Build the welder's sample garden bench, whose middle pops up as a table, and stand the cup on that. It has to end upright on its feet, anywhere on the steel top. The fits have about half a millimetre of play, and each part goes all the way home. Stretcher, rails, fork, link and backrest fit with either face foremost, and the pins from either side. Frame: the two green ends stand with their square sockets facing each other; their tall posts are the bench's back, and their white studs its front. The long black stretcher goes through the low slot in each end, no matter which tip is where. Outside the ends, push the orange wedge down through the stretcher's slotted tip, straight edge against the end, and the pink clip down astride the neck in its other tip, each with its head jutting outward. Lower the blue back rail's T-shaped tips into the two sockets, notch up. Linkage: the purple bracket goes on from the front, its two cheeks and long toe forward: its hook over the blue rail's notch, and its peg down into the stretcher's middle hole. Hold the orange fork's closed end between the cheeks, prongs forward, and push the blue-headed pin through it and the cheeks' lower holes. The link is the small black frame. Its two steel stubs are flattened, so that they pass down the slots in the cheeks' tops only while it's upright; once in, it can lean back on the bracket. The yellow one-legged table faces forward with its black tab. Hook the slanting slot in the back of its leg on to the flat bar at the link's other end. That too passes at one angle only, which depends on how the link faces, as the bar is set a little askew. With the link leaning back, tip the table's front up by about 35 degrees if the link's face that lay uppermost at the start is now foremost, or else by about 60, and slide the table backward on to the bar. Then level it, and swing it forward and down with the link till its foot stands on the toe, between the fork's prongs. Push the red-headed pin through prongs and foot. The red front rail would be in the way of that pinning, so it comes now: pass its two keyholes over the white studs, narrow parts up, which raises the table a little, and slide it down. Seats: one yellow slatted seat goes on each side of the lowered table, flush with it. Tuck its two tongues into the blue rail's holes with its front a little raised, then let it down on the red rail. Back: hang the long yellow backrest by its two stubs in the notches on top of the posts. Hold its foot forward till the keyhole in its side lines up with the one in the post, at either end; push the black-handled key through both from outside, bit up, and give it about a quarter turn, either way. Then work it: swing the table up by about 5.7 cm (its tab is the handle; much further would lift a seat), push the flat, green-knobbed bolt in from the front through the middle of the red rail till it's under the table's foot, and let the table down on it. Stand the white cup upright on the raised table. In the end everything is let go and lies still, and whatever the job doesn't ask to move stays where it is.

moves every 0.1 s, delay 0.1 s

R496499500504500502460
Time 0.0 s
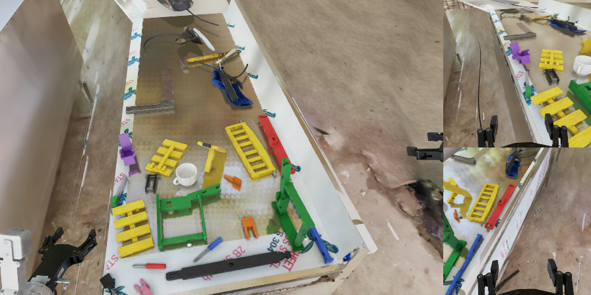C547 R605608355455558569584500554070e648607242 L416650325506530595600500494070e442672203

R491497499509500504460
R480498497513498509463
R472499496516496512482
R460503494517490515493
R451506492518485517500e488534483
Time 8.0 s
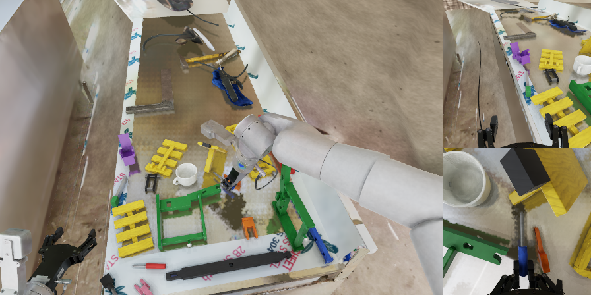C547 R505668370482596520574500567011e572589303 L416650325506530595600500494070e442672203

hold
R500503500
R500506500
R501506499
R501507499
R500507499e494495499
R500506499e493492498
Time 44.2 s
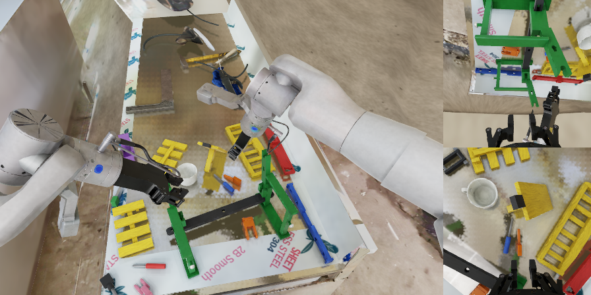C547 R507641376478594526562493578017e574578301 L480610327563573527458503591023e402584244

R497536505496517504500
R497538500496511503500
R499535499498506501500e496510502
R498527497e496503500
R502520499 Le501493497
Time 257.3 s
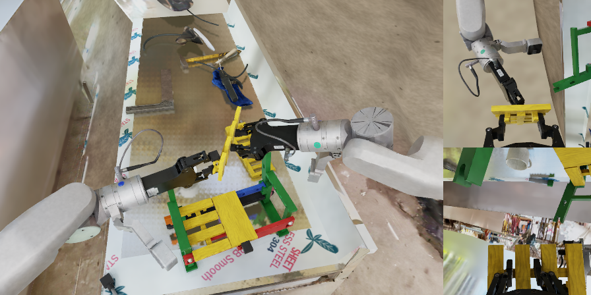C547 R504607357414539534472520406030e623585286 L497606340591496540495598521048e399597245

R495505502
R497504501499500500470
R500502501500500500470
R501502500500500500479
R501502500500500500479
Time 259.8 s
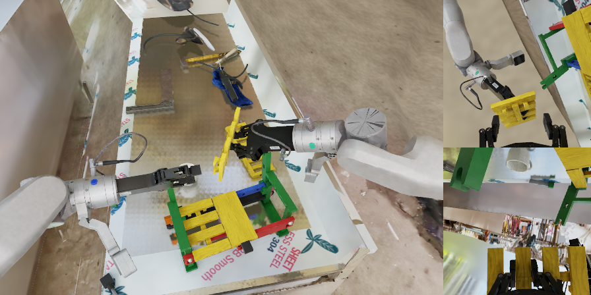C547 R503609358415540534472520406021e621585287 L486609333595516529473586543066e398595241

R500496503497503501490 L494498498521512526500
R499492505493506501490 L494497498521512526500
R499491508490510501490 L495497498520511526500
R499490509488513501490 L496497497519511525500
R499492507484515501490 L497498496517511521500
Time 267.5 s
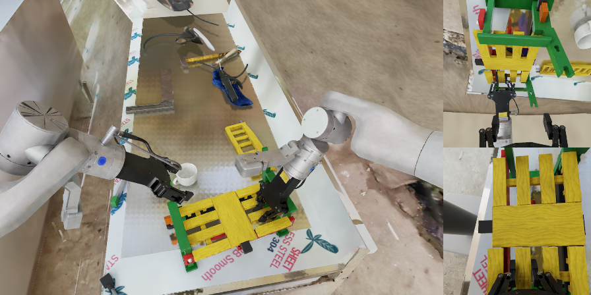C547 R521649335456586476465508593021e600572294 L480610330563573526458504591066e404577244

R499501503502500500490
R499502501503500501490
R500502499504500501490
R501502499504500501490
R501502499504499501490
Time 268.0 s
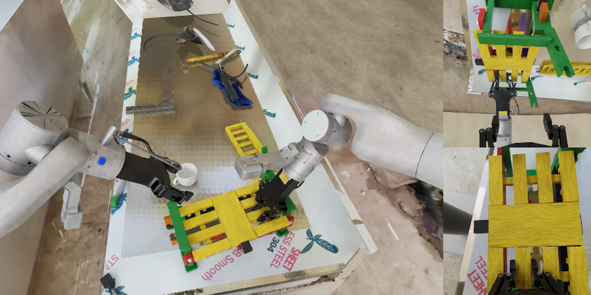C547 R520651336455587479465504594021e601572294 L480610330563573526458504591066e404577244

R501502499503499502490
hold
hold
hold
hold
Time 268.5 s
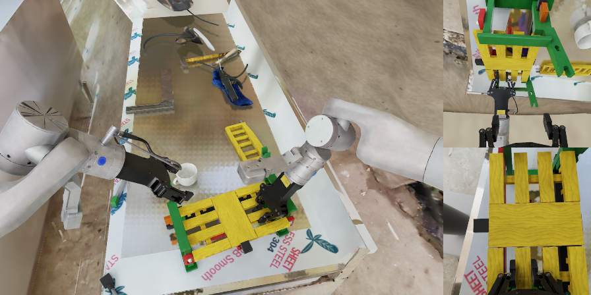C547 R520651336453587482464500593021e603572293 L480610330563573526458504591066e404577244

R500500500501500500514
R500500500501500500506
hold
hold
hold
hold
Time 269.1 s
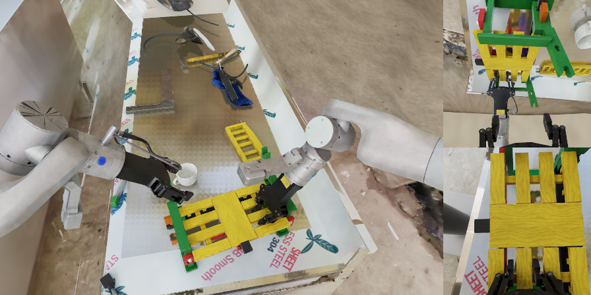C547 R520651336453587482464500593027e604571293 L480610330563573526458504591066e404577244

hold
R502495501 L496504499498496500469
R504491501 L492508498495492501469
R506487502 L487512496493487501480
R507486503 L485514494492484501500
R510481505502498501500 L481520489489480502500
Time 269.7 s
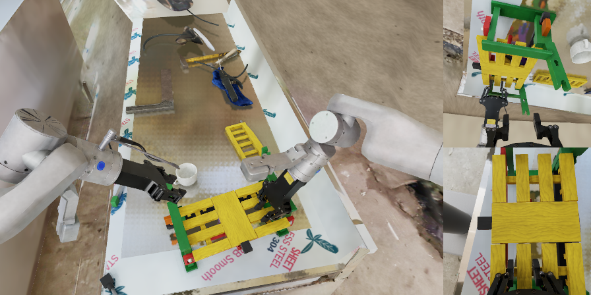C547 R522648336454587482464500593027e605570292 L477614330558576529445510583037e403577242

R513476506505495503500 L477525487487478504500e495497485
R517469508511491505500 L475528485486477504500e498490484
R520465507515487506500 L471527485485475505500
R523461505519484507500 L470529484484474505500
R524459505521482508500 L468531484484472506500
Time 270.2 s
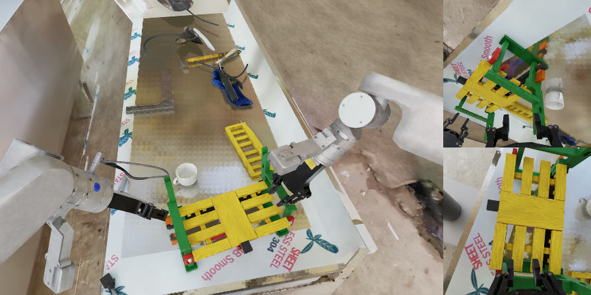C547 R529636339451586488452485587027e611568287 L466626324543585530418523552036e401576236

R524459505521482509500 L466531484483471507500e514468489
R523461505520482508500 L464530485483470507500
R521466504518484507500 L464530485484470506500
R518470505516487506500 L464530484483471506500e501500505
R516475504513490505500e510497486 L469529484484473505500
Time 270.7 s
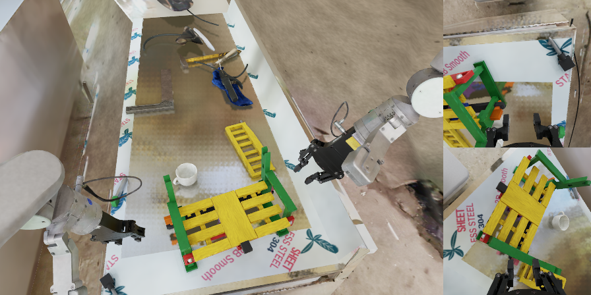C547 R542616342440580502432448552027e625568276 L448643315519597518403521489036e407563232

R514478504511491505500e507495488 L474529486485474504500
R512483503509493503500 L477526486486477503500
R510487503507495502500 L479523488487480503500e495514510
R505493501504497501500 L482519490490483502500
R502497501 L487516491491486501500
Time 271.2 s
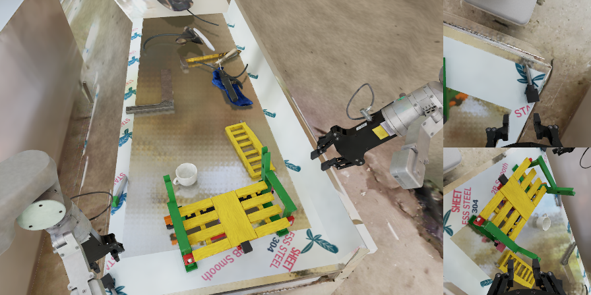C547 R547608343435576506429437532027e628568272 L436655308509600499416507446036e406568237

L489512492493489502500
Re498494498 L490510494495492502500e492516503
Re498494498 L495505496497496500500e491516501
L500503499
hold
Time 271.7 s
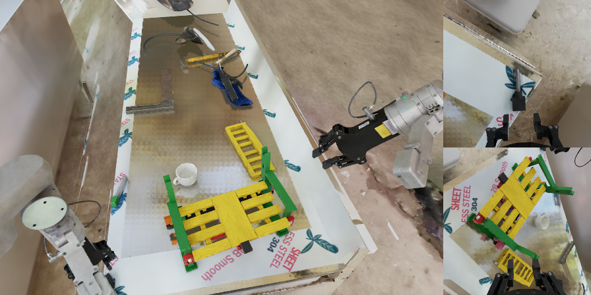C547 R548607343435576506429437531027e628567271 L431660305508599491425500434036e404572239

hold
hold
hold
hold
hold
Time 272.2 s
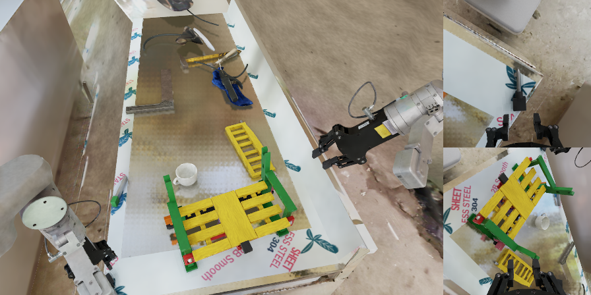C547 R548607343435576506429437531027e628567271 L431660305508599491425500434036e404573239

L500506500
L501511500
L501514500
L501515499e494515502
L502515498e493517501
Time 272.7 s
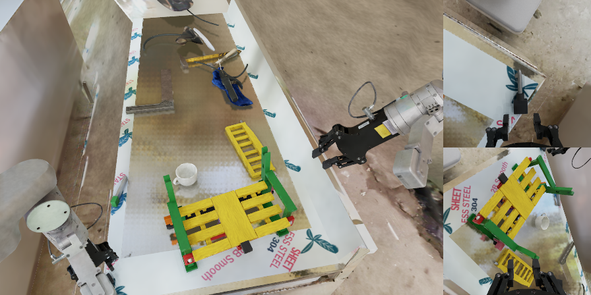C547 R548607343435576506429437531027e628567271 L431664306508599492425500433036e404574240

L504515497
L503514498
L502514498
L501509498500500501464
L501504498500500501464e497506500
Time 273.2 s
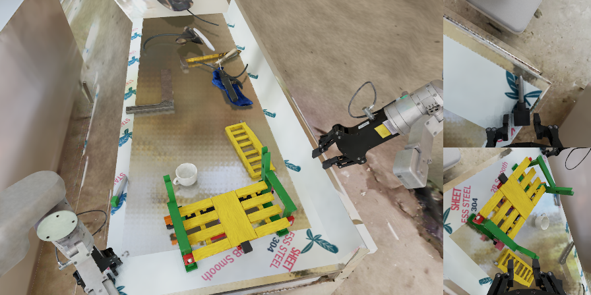C547 R548607343435576506429437531027e628567271 L432670305508599491426500433030e402579241

L501501499500500500477e497505499
L501501499500500499478
L501501499500500500478
L501498499
L501496499
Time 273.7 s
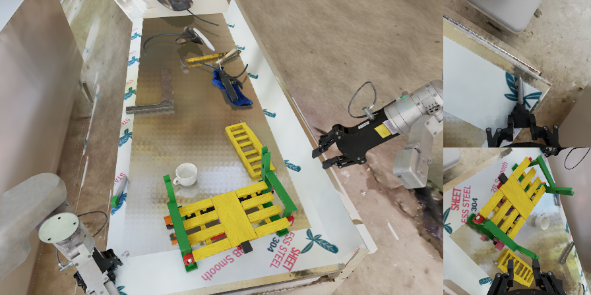C547 R548607343435576506429437531027e628567271 L432671305508599492426500433023e401580240

L500492500
L500489501
L500487501
L500486501
L500491502
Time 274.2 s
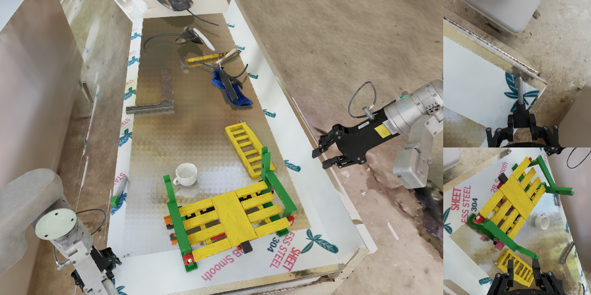C547 R548607343435576506429437531027e628567271 L432667304507599491426499433023e401579240

L500496502
hold
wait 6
L501497505500495500490
L503495511500490499490
L504492519501485499490
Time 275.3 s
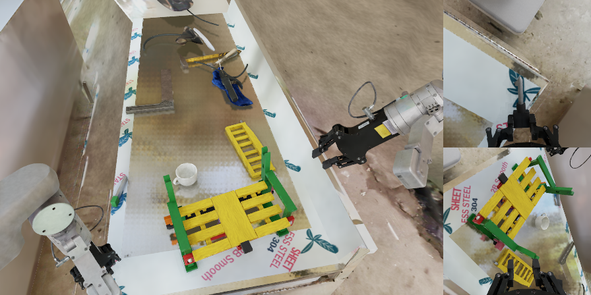C547 R548607343435576506429437531027e628567271 L433664306509599492429500429023e402578240

L504491524502482500490
L505490530503477500490
L507490535503473499490
L506491539502469499490
L505493541502467500490
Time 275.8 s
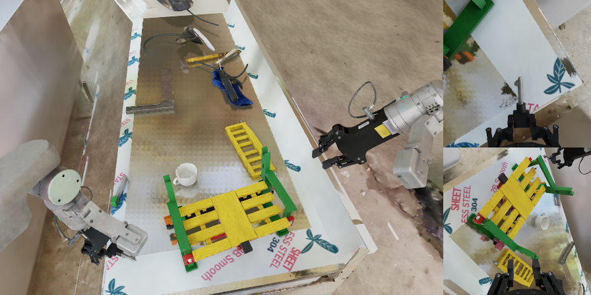C547 R548607343435576506429437531027e628567271 L435659320512599500465504406023e406576247

L504497540501466501490
L504501537500466500490
L504506531500468500490
L504509526499470501490
L505512519497473501490
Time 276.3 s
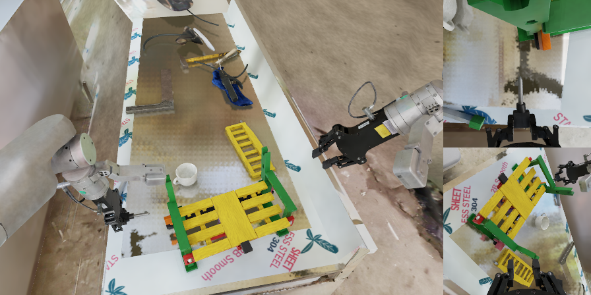C547 R548607343435576506429437531027e628567271 L437658339510599508527505404023e414576258

L505513515497476500490
L504514510497481500490
L504514507497484501490
L504515504497489501490
L503515502498494500490
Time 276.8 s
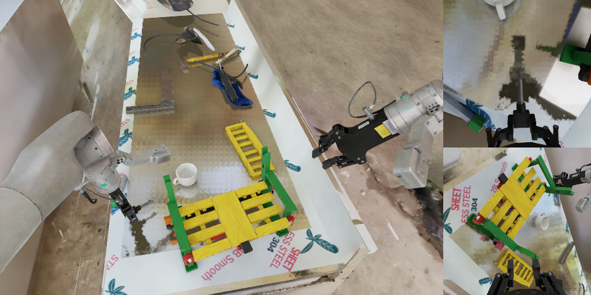C547 R548607343435576506429437531027e628567271 L439664345507600506560501420023e420580266

L501510501
L500504500
hold
hold
L500504500
L500507501
